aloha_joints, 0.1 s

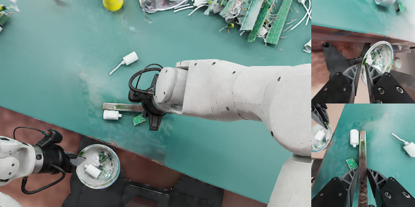R joints -157 89 122 -100 90 9 13, 327 57 37, -5 35 -94, 99 17 1, 20. L joints 140 13 -66 -125 -98 -5 -1, 138 214 -29, 20 -52 -83, -15 -86 49, 9. Camera 155 -13 866, 22 6 -97, 25 -97 0
[2.448, 0.226, -1.149, -2.178, -1.710, -0.086, -0.015, 0.11, -2.736, 1.552, 2.128, -1.745, 1.563, 0.159, 0.231, 0.25]

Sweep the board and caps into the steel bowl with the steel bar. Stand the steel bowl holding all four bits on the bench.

[2.448, 0.226, -1.149, -2.178, -1.710, -0.086, -0.015, 0.00, -2.720, 1.504, 2.142, -1.876, 1.648, 0.186, 0.092, 0.00]
